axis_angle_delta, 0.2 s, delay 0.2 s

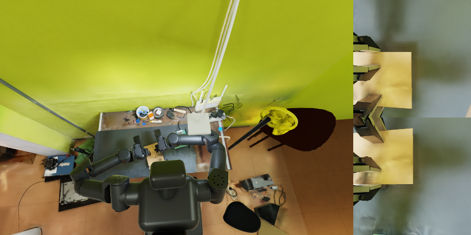R 292 79 61, -4 15 -99, 27 -95 -16, 25. L 264 179 60, 5 -15 -99, 28 -95 16, 27. Camera 13 -34 1352, 40 -2 -92, -5 -100 1

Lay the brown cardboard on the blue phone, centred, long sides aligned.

right position: -2.0 0.2 0.0; rotation: 0.21 0.06 0.98 4.4; gripper: 2.4
left position: -2.4 -0.8 -0.1; rotation: -0.23 0.00 0.97 3.7; gripper: 2.4
